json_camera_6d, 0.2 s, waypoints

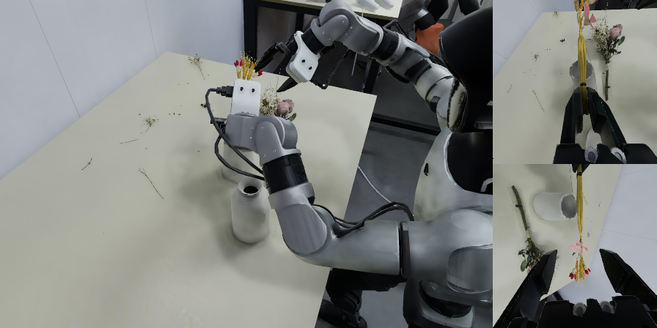R 52 -182 723, -68 50 53, -72 -55 -42, 61. L -15 -69 681, -9 -11 99, 99 13 11, 8. Camera 606, 0 -71 -70
{"right": {"position": [0.052, -0.182, 0.723], "rotation": [-0.082, 0.674, -0.734, -0.724, -0.546, -0.421], "gripper": 0.061}, "left": {"position": [-0.015, -0.069, 0.681], "rotation": [0.142, -0.985, -0.097, 0.985, 0.132, 0.108], "gripper": 0.008}}

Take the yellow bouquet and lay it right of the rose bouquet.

{"right": {"position": [0.050, -0.184, 0.721], "rotation": [-0.076, 0.686, -0.724, -0.724, -0.537, -0.433], "gripper": 0.060}, "left": {"position": [-0.005, -0.083, 0.685], "rotation": [0.178, -0.980, -0.085, 0.979, 0.167, 0.119], "gripper": 0.000}}
